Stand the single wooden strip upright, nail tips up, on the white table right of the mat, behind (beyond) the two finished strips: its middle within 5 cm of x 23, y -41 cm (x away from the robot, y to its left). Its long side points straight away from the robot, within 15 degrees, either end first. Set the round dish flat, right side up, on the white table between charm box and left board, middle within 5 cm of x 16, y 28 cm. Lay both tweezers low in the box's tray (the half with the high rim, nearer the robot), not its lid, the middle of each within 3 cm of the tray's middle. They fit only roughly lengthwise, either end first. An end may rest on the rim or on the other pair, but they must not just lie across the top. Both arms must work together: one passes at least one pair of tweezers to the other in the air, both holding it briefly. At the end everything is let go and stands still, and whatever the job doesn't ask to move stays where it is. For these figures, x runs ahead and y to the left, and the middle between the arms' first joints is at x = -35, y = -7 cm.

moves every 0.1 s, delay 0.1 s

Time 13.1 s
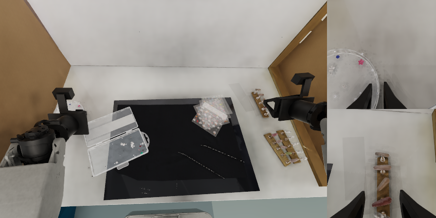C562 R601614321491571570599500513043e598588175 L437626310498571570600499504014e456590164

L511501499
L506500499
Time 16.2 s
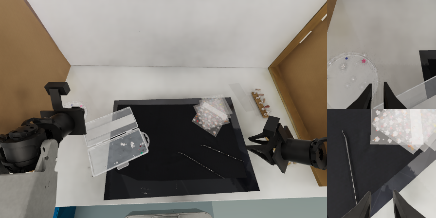C562 R569617280453582533555498583028e641566164 L440614306499571570600499503014e453589161

R488499485496486494500
R496498496498494496500
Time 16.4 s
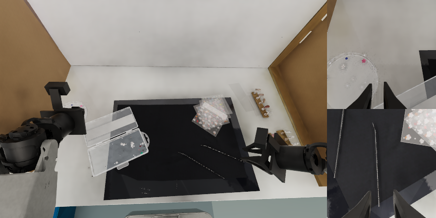C562 R566617274453586522543500590028e646563169 L440614306499571570600499503014e453589161

R499497502
R500498502
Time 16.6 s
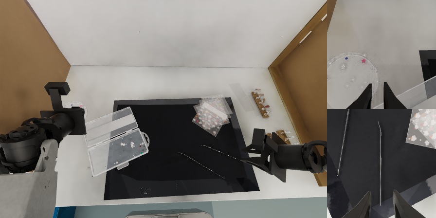C562 R565617274454587520540500592028e648562172 L440614306499571570600499503014e453589161

hold
hold
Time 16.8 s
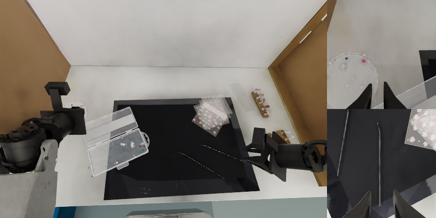C562 R565617274455587520540500592028e648562172 L440614306499571570600499503014e453589161

R495509502500500500494
R491517503501500500494
R488522502500500501494
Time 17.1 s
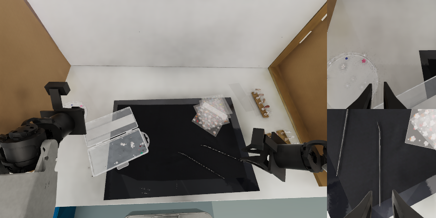C562 R565617274455587520540499592025e648562172 L440614306499571570600499503014e453589161

R488520503
R492515505
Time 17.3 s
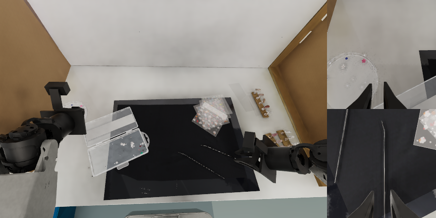C562 R562623273454587519540501592020e645565172 L440614306499571570600499503014e453589161

R493512506
R495509504
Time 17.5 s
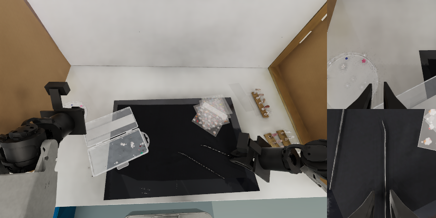C562 R560626274454587519540501592019e643566172 L440614306499571570600499503014e453589161

R496507503
R497506502501500500481
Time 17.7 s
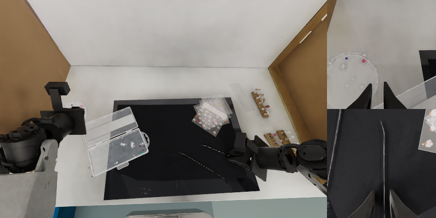C562 R559627275454587520540500592019e642567173 L440614306499571570600499503014e453589161

R498505501500500500481
R500505501501501499494
